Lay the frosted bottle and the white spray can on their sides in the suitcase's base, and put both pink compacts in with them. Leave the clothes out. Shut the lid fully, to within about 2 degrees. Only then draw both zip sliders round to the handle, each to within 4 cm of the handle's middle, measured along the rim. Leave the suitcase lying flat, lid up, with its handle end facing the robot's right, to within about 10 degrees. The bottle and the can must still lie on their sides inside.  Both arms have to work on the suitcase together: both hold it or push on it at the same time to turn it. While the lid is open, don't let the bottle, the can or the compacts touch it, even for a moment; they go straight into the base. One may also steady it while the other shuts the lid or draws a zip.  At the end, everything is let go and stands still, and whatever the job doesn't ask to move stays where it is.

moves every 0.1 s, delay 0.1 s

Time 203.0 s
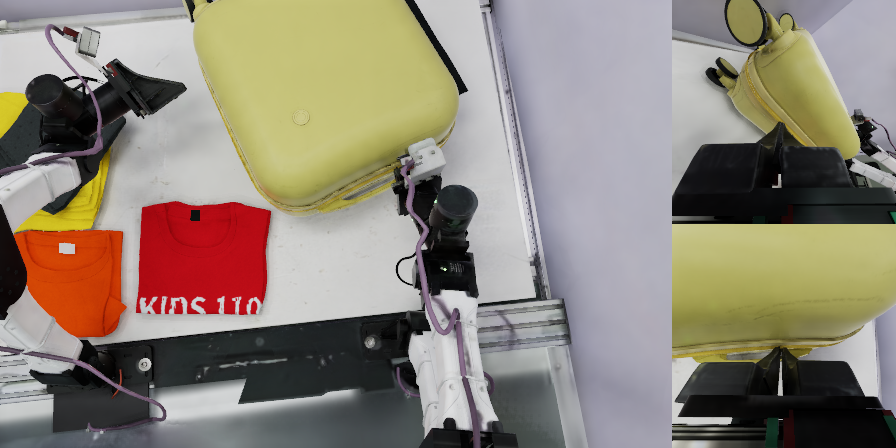C579 R526690318469537588594498534000 L428681356576506564542420457000

R484502493499495503500 L485535517466501485500
R485502493499495504500 L486534520465501483500
R486502494500495504500 L489534517467501485500
R487502494500495504500 L493536521466501484500
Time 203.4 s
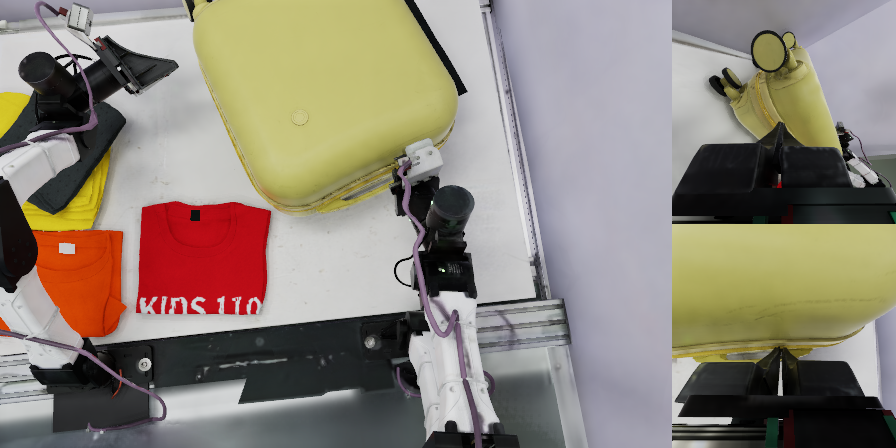C579 R525690318469537588594497534000 L425680366577502563530411466000

R487502494500495504500 L497536522466501484500
R488502495500495503500 L500535522468501486500
R490502497500496503500 L503539518470501488500
R492501498500496502500 L505541513471501490500
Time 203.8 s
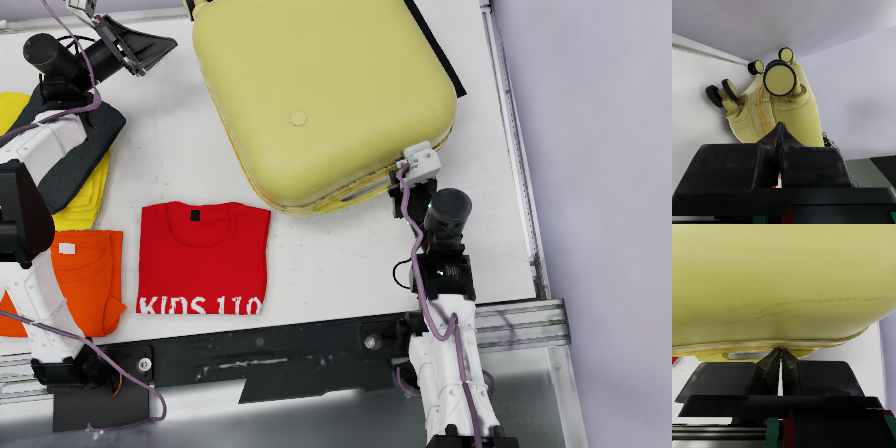C579 R524690317468536587594499535000 L424679376578497563516404476000

R494501499500497501500 L505542511473501492500
R496500499 L506542509475501493500
R498500500 L507542507476501495500
L506541504477501496500
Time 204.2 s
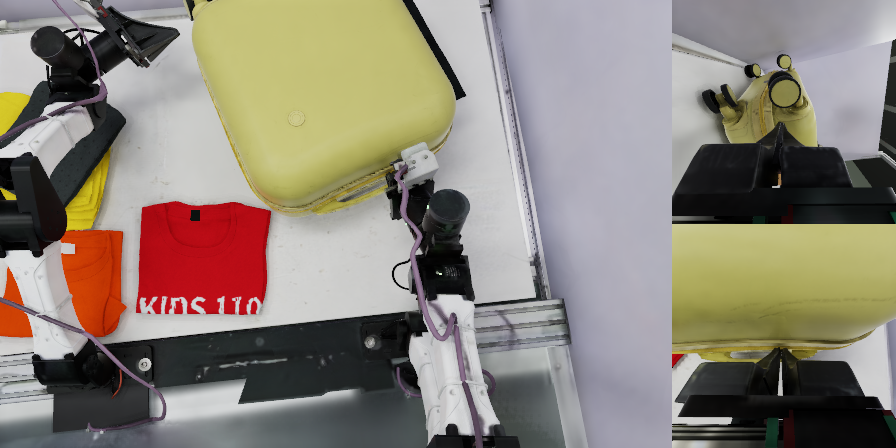C579 R522691316465536586593501537000 L425680381578495562508402482000

L505541504478501497500
L504541504478500497500
R501499501 L504542505478500497500
R501498501 L504544505477500497500
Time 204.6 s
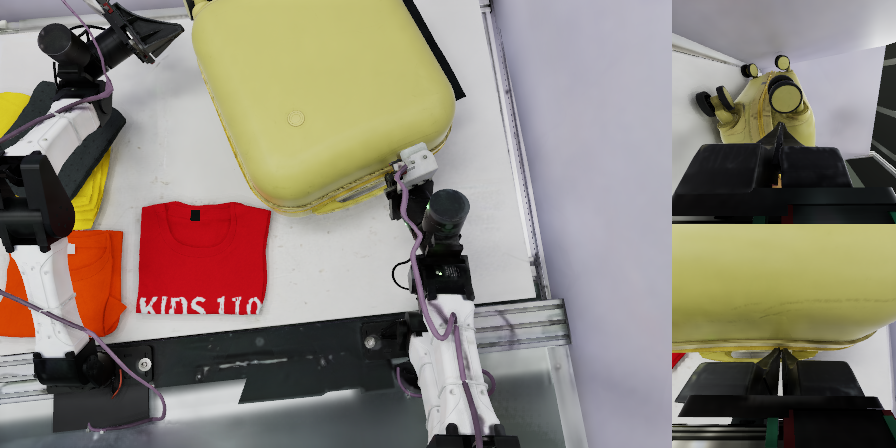C579 R522691316464536586593501538000 L427680383579493561504401484000

R501499501 L503543504478500498500
R501499501 L502542502479500499500
R502499501 L500541500480499500500
R501499501 L499540500480499500500
